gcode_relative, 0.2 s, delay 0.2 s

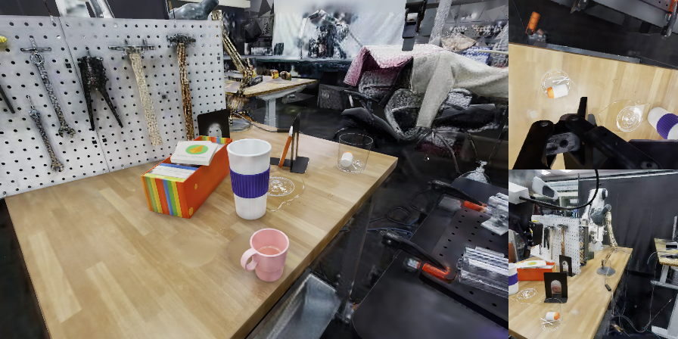R 329 -96 334, -11 26 -96, -27 92 28, 87. Camera 111 532 346, 67 -58 -46, -67 -75 -2

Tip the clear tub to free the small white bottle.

G91 G1 X3.6 Y-3.7 Z-11.3 A2.3 B-1.4 C5.3 S87.3
